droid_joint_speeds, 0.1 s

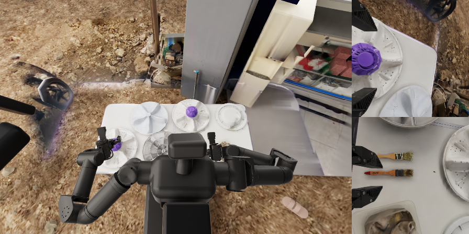R joints -16 -73 56 -145 -113 24 -72, 232 -198 121, 26 3 -96, 13 -99 0, 39. L joints 57 43 47 -134 81 46 28, 300 482 169, 62 17 -77, 26 -96 0, 108. Camera -171 41 1383, 48 0 -88, 3 -100 2

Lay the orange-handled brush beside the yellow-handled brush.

[0.00, 0.03, 0.01, 0.04, 0.01, 0.01, 0.01, 0.63, 0.00, 0.00, 0.00, 0.00, 0.00, 0.00, 0.00, 0.00]
